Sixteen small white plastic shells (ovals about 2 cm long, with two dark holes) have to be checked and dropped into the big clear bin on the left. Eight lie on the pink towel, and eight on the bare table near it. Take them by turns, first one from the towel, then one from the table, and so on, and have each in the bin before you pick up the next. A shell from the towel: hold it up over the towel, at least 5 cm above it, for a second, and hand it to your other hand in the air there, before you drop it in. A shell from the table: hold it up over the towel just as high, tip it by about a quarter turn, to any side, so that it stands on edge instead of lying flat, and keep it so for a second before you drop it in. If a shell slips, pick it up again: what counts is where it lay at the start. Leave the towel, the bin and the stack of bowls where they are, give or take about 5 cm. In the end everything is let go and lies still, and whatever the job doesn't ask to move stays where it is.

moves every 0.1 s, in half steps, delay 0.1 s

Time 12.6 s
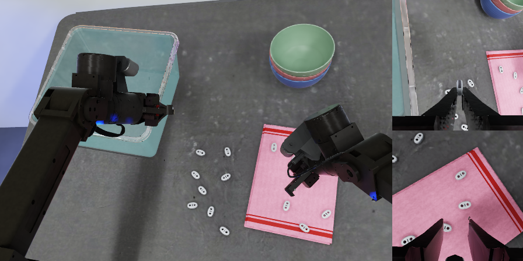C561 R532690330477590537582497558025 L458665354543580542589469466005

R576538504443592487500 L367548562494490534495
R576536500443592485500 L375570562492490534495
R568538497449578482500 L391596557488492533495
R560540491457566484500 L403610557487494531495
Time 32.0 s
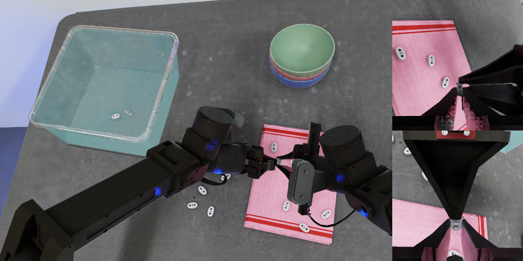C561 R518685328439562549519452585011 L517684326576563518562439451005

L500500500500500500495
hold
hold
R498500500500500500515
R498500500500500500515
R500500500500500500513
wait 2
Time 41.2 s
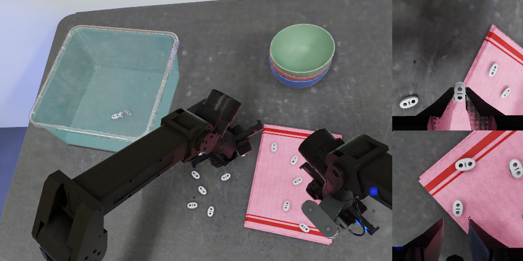C561 R543702306501600500440500580025 L504696338547581534580444522011

L564424489555492427490
L562418489555492429490
L558414489553490431490
L552410490551490432490
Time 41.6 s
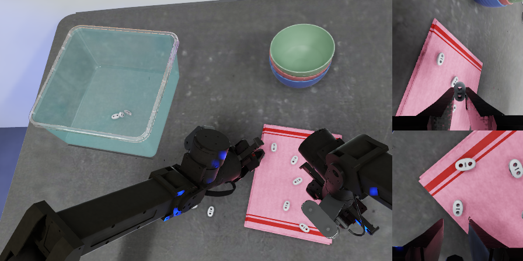C561 R543702306501600500440500580025 L515687333571544556550414504011

L540416492543490440490
L532428490538492448490
L520446493528494465490
L510460494519498475490
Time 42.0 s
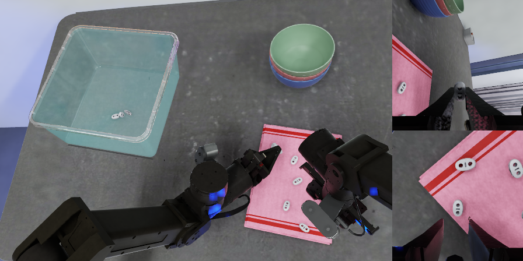C561 R543702306501600500440500580025 L520678331576513564526404488011

L502472498511498485490
L500482500508500494490
L500488500
L500490500
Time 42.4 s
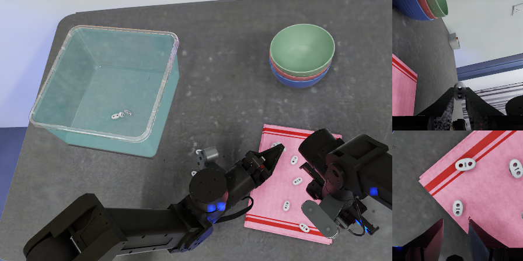C561 R543702306501600500440500580025 L521677331576508564523404486011

L498490500
L498490498
L498490498
L498490500
L500490500
L500490500
L500490498
L498488498
L498490498
L498490498
L498488498
L500488500
L500488500
L498488500
L498490498
L498490498
L498490498
L498490498
L500490498
L500490500
L500490500
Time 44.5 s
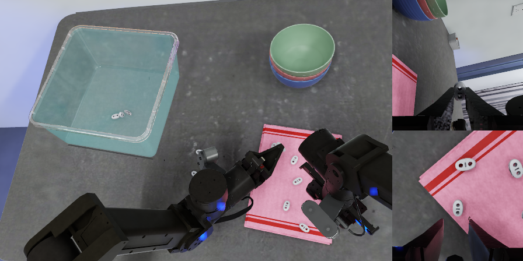C561 R543702306501600500440500580025 L521676331576507565522404485011

L500490500
L500492500
L500492500
L500492500
L500492500
L500492500
L498492500
L498494500
L500496500
hold
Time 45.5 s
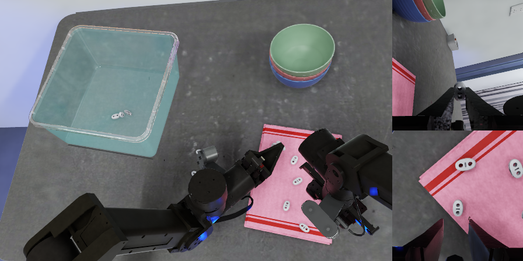C561 R543702306501600500440500580025 L520676331576507565523404484011

hold
L486494505498500506490
L474490509499500512490
L439486525495498528490
L416488534492498542490
L394486543490498551490
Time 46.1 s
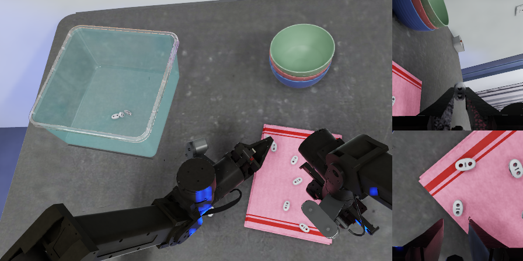C561 R543702306501600500440500580025 L510671336573517566535407486011

L386492541489500557490
L378494540489502559490
L374490540489502559490
L370490538489504557490
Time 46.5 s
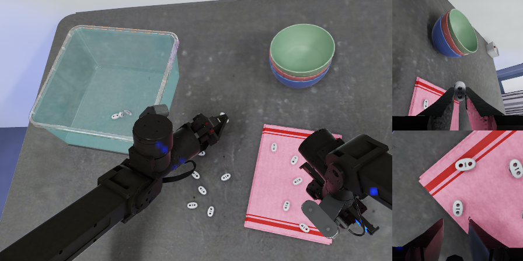C561 R543702306501600500440500580025 L488666347561543566564424491011

L368490536489506557490
L364500538487510555490
L364512538484512553490
L366534540482514551490
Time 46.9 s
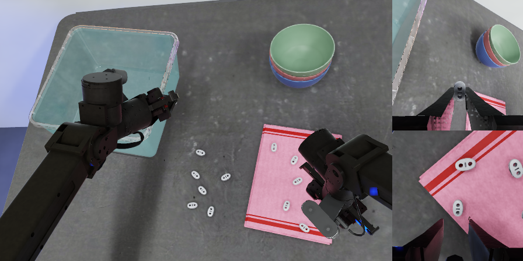C561 R543702306501600500440500580025 L461663357544565562585448493011

L372544542480516549490
L380568542478520549490
L386582539478520549490
L398604537478520547490
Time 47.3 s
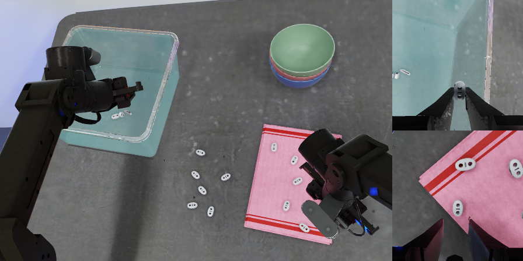C561 R543702306501600500440500580025 L438673367527582550596475489011

L408612536478520545490
L431614533482518537490
L449612530485514529490
L475582523491510516490
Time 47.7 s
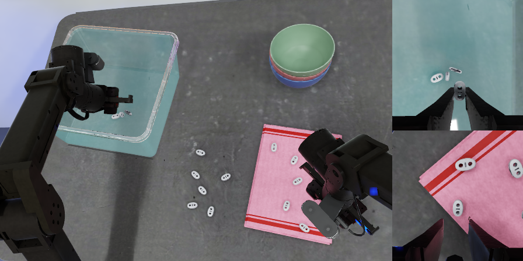C561 R543702306501600500440500580025 L424695373511592537598497479011

L489554519496504508490
R498514502 L496522510500500502514
R496526502 L500508506500500500514
R496536502 L502486492498500500511
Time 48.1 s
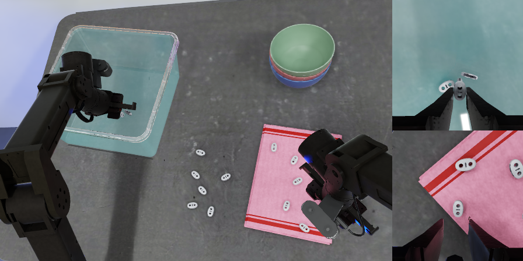C561 R543704306501600499440501580025 L422701376508593536597500477022

R496536502 L501466484498500498500
R498528502 L520424465500502490500
R498518502 L540388454503504482500
R498508502500502502474 L571376441505508472495
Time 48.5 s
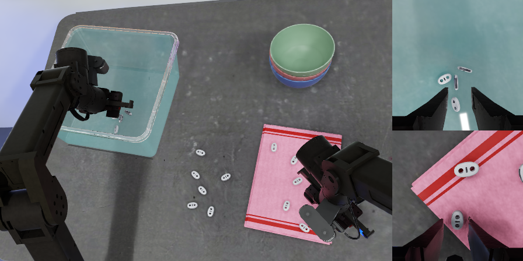C561 R543709306501600500440501580025 L425689371512592538597497475023

R500504502500502500474 L593384432504510466495
R500502500500502500487 L612406423502510462500
R500502500500502500489 L620422418502510462500
R496486502500504504489 L632452418498512464500
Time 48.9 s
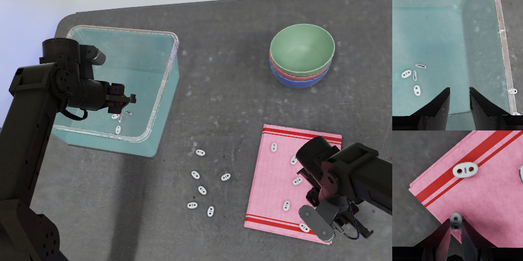C561 R543709307501600500440501580011 L444669359534585541592479467019

R492470506502506506489 L638470419496514464500
R469452523511522527490 L642498421492514466500
R448444539518536549490 L641512425490516468500
R429442555525548567490 L641524429491516470500
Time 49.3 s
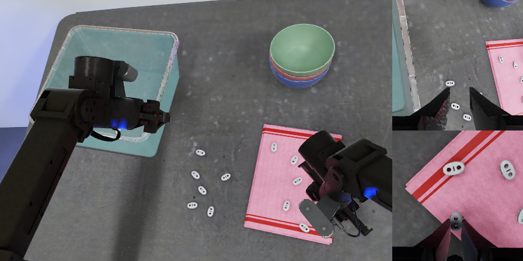C561 R539702310487599507450488586011 L470668343554578533582461458019

R421444562526552575490 L639528431491516470500
R421440564526552577490 L639528435491514470500
R421434566526550575490 L639526437493514470500
R433440559523542565490 L624524454495510474500
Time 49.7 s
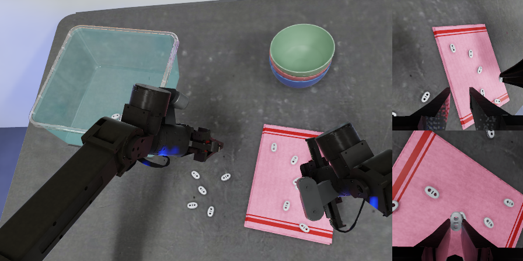C561 R525691321450580535495457590011 L499675328571568520567445451019

R444448551519534557490 L607528471495506480500
R462462536514524541490 L572526491495500488500
R473468525509516530490 L546520500498498494500
R485478515507508516490 L518508505
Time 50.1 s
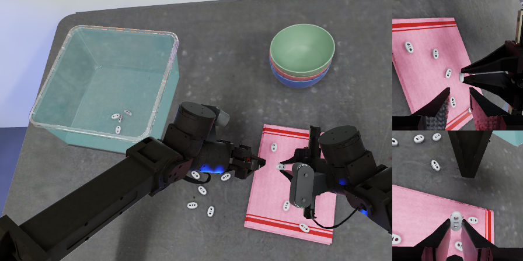C561 R519687327441565547516453587011 L512680325576563517562439450019

R492486508504504510490 L506504504
R496492506 L502500502
R496492506
R494492504
